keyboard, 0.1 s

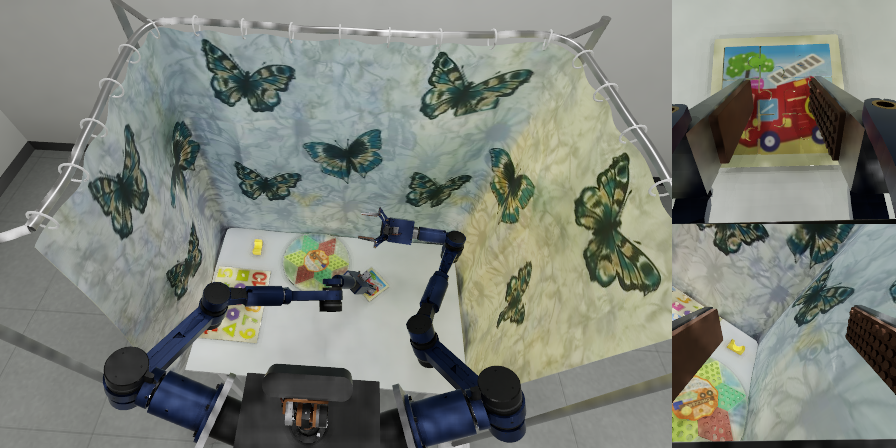R 102 1065 728, -99 1 17, 12 -66 74, 75. L 158 1355 649, 46 81 37, 62 1 -78, 38. Camera 1390, 1 82 57, 100 -2 0

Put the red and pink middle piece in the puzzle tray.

L> a1 r1 s1
